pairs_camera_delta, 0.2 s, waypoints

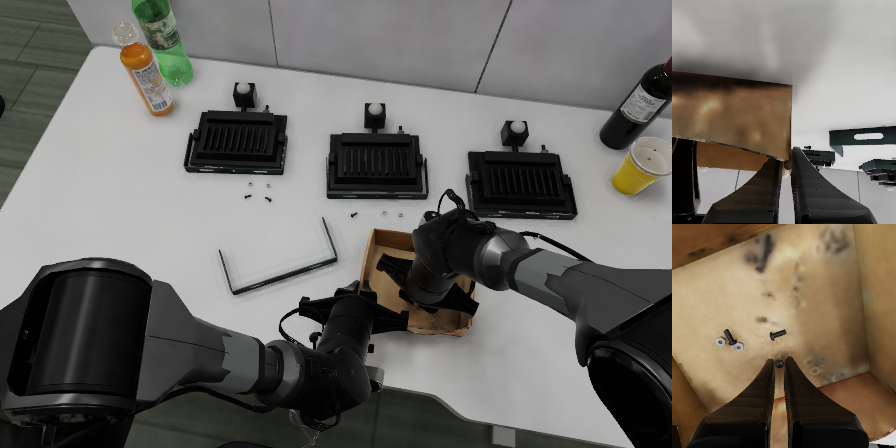R 124 115 705, 0 44 90, 86 46 -23, 6. L 36 98 685, 18 -32 93, -98 -12 15, 6. Camera 705, 0 -45 -89

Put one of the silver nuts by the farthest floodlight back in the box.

R: position x=+1 y=+6 z=+5 rotation rx=-0.4 ry=+0.1 rz=-0.1 grip=-5 | L: rotation rx=+0.1 ry=-0.1 rz=+0.0 grip=-3
